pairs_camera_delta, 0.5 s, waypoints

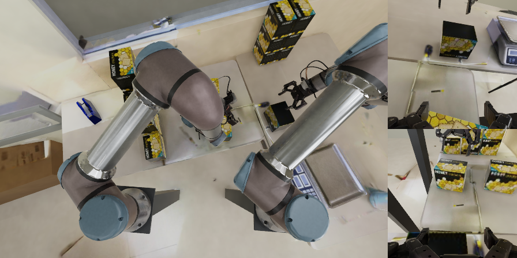R 495 -151 1040, -60 40 69, -27 -92 30, 88. L 222 -73 1031, 60 25 76, 24 85 -47, 88. Camera 1175, -4 -29 -96

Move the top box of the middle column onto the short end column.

R: position x=-187 y=-12 z=-87 rotation rx=+0.2 ry=+0.2 rz=+0.8 | L: position x=-173 y=-20 z=-86 rotation rx=+5.1 ry=-3.6 rz=+2.6
